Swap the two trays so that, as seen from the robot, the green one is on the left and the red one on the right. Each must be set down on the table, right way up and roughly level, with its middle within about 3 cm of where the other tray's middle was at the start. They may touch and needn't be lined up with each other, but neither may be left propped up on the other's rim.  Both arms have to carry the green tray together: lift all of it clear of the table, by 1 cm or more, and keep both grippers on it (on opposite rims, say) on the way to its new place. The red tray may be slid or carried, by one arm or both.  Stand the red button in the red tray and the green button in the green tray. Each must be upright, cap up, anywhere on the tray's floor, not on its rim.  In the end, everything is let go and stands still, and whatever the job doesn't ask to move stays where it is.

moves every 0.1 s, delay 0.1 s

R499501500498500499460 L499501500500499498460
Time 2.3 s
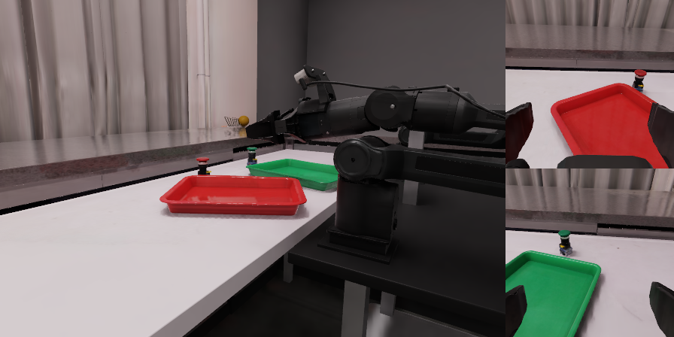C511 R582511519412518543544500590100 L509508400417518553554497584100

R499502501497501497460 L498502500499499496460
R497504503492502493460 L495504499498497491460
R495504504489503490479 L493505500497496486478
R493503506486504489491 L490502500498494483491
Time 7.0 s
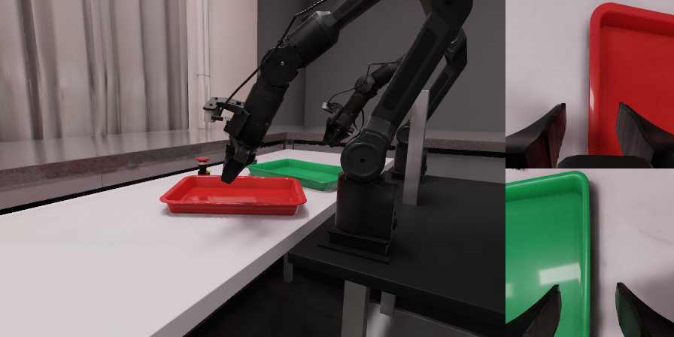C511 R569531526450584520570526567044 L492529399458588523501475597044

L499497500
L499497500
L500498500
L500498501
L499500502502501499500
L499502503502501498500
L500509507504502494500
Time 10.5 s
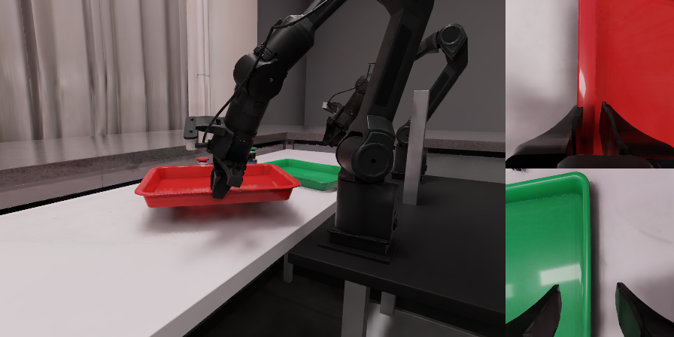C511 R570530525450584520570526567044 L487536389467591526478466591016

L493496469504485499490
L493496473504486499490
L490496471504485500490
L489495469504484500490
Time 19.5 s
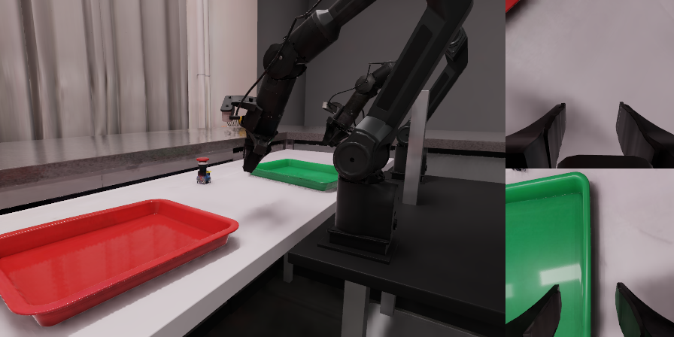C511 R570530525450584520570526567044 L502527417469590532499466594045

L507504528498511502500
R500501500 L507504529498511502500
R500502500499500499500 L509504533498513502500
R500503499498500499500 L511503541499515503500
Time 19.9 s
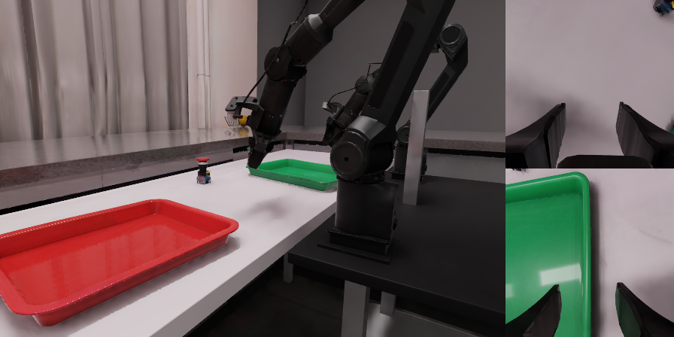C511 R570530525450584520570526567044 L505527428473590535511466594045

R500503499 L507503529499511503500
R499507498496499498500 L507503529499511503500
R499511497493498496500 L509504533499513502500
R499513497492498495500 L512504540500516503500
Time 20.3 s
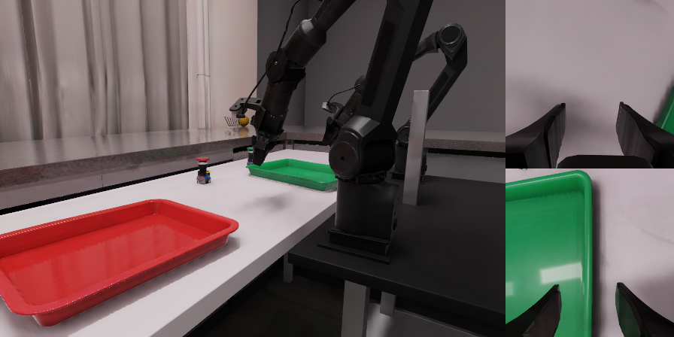C511 R569531525450585518569526567044 L508528438477590538522467592045

R499510497493499496500 L509503529500512503500
R500511497493499496500 L510503530500512503500
R500512496492499496500 L511503535500513502500
R500514495491498495500 L513503542500516503500
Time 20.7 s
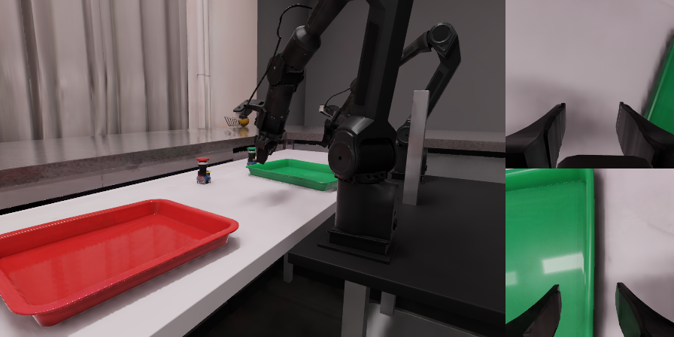C511 R568533525453587512568528567044 L511529448481590540534468588045

R500512495492499496500 L515504543500517502500
R501510495493499497500 L517505543500517502500
R501508496494500497500 L517506540500516501500
R502506496495500498500 L516506536499515501500
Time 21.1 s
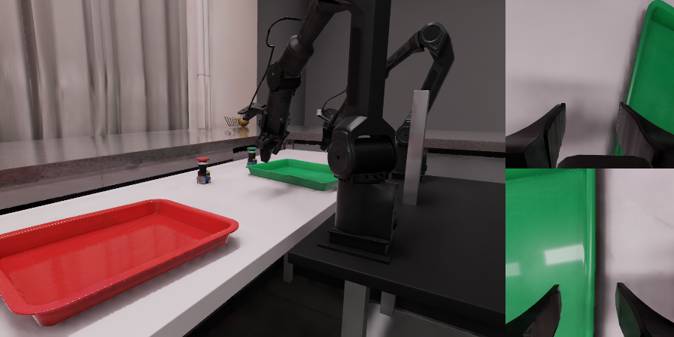C511 R568536524455589506568529567044 L515530463487589543548468581045

R502505496496500498500 L513505529499513501500
R503504495496500499500 L511503523500511502500
R503504495496500499500 L510501518500509502500
R503504495496500498500 L509500515500508501500
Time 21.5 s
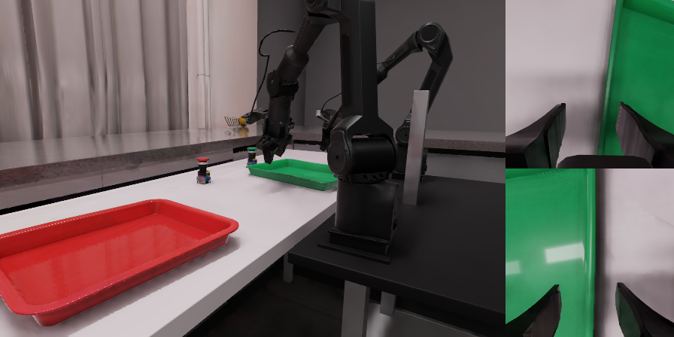C511 R568536524456589506568529567044 L518533472492590543558469575045

R503504495496501498500 L507498513500507501500
R503504495496501498500 L506498510501506501500
R503504495496501498500 L506498508501505501500
R503504495497500498500 L506498508501505501500
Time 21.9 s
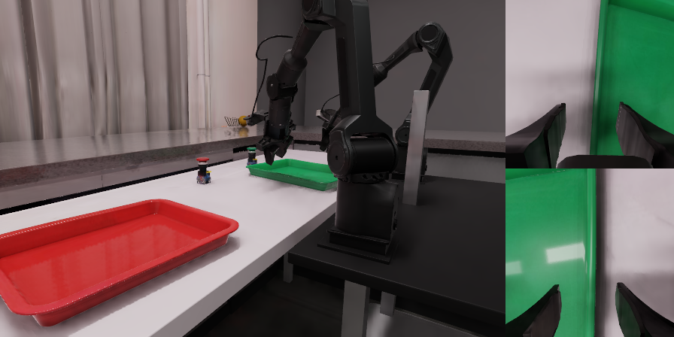C511 R568536524455589505568530567044 L519535476495590543562469572045

R503504495497500498500 L506498509501505501500
R503504495497500498500 L506497508501504501500
R503504495497500498500 L505495505501504501500
R503504495497500498500 L504494502501503501500
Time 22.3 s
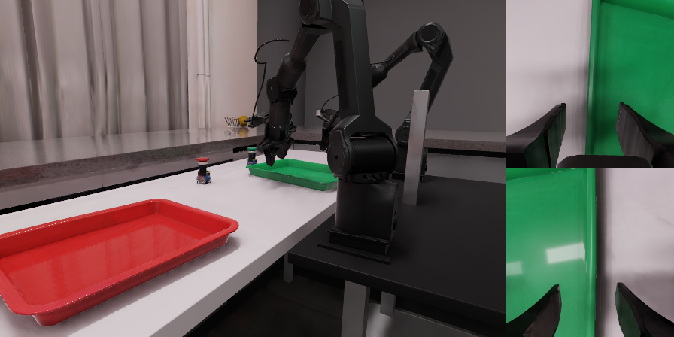C511 R568536524455589505569530566044 L520536479496590543564469571045

R503504495497500498500 L503493501
R503504495497499498500 L503494500
R503504495497499498500 L503494500
R503504495497499498500 L503494500
R503504495497499498500 L503493500
R503504495497499498500 L503493500
R503504495497499498500 L503494500
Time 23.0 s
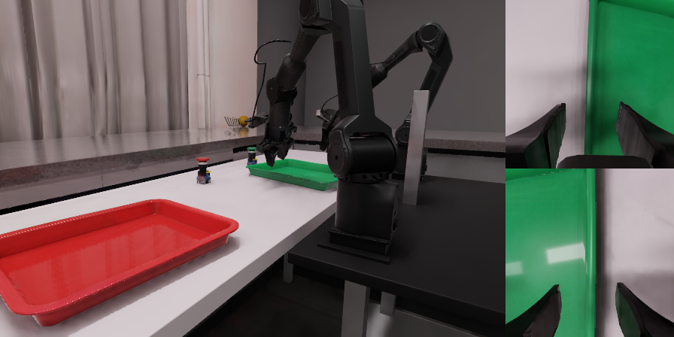C511 R568536524455589505569530566044 L520536479496590543564470570045

R503504495497499498500 L503494500
R503504495497500498500 L503493500
R503504496 L503494500
R502503498 L502494500
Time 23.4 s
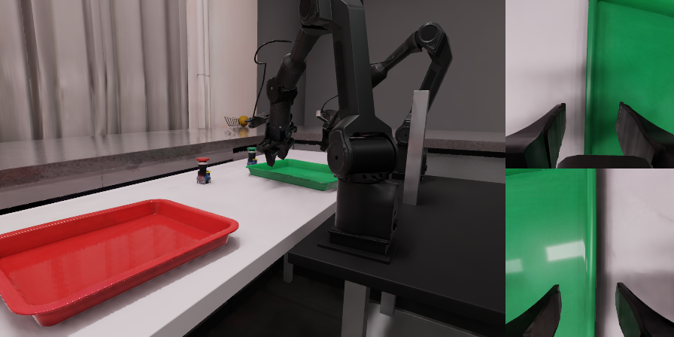C511 R568537524456590504568530567044 L520536479496590543565470570045

R502502498 L502494500
R502502498 L502494500
R502502498 L502494500
R502502498 L502494500
R502502498 L502494500
R502502498 L502495500
R501502498 L501497499
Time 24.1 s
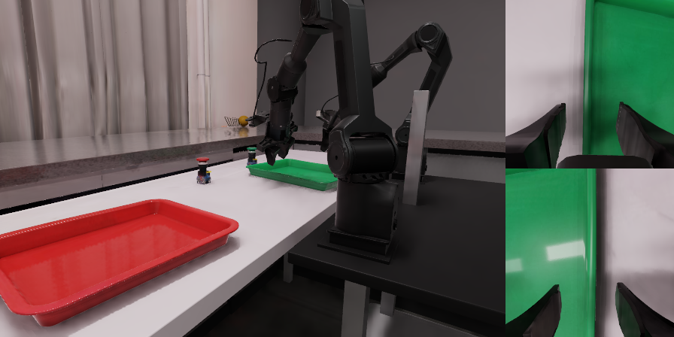C511 R568537523457590504568530566044 L521535480496590543565469569045

R501502499
hold
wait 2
R500510496 L501512500499500500500
R499520494 L503523500498499499500
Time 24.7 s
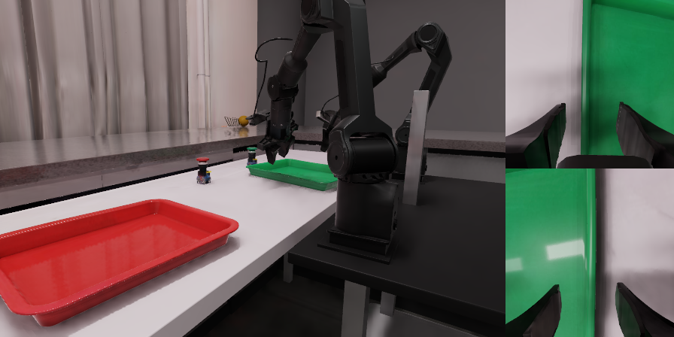C511 R568537523457590503569530566044 L521535480496590544566469569045

R497529492500500499500 L505532503
R495531492 L506537505
R495526493501498500500 L505531506
R496520494 L503525506
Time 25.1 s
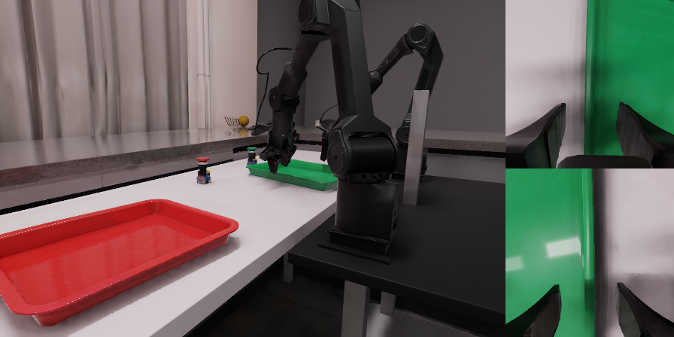C511 R568546521458591502570531565044 L523543480497591542565470570045

R497513496 L501517505
R499509496 L501512503
R500506497501499500460 L500508502500500501460
R501504496500498499460 L500507501500500501460
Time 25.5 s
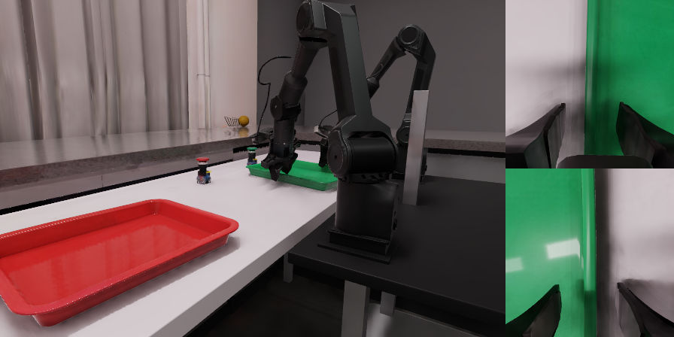C511 R566550520457590503570531565037 L524548481497591542565470570037

R501503496500498499471 L499506501500500501470
R503503497500498499489 L498506500500500501490
R503503497500498499489 L497506500500500501490
R503503497500498499489 L497506500500500501490
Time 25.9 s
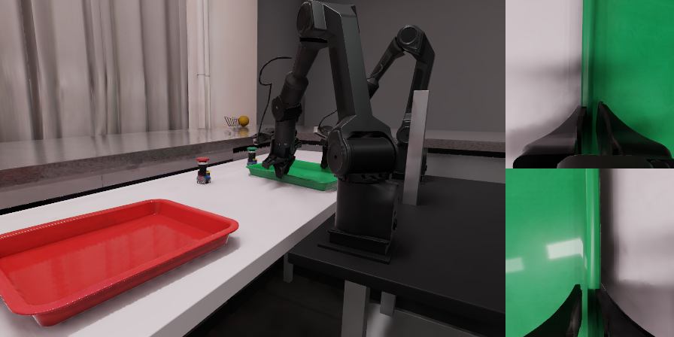C511 R566550520457590502569531565012 L524548481497590543565469569010

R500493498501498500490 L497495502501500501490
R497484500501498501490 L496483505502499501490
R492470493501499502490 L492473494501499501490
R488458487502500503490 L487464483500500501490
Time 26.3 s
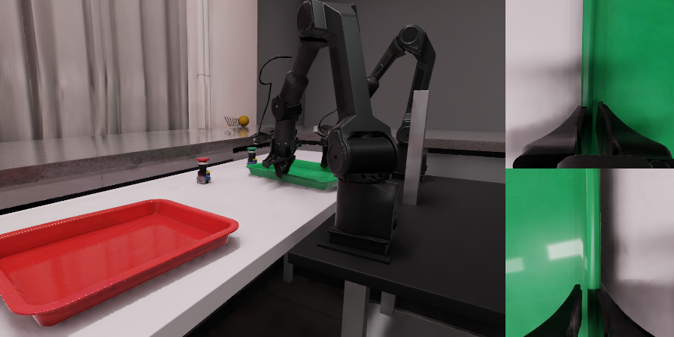C511 R566549519457590502569531565012 L524546481497591542565469570010

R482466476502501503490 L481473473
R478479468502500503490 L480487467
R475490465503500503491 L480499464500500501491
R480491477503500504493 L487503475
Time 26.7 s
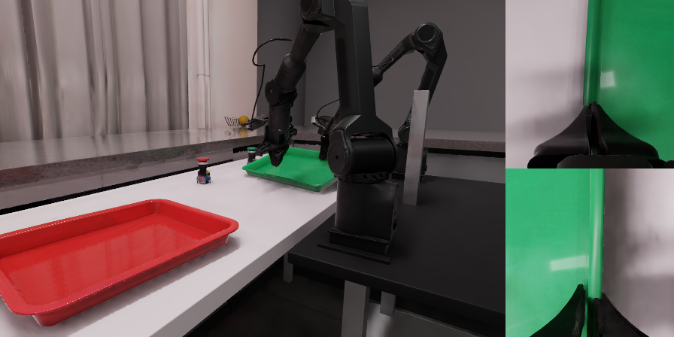C511 R562541511458591502570531564007 L519538473497590543566470569000

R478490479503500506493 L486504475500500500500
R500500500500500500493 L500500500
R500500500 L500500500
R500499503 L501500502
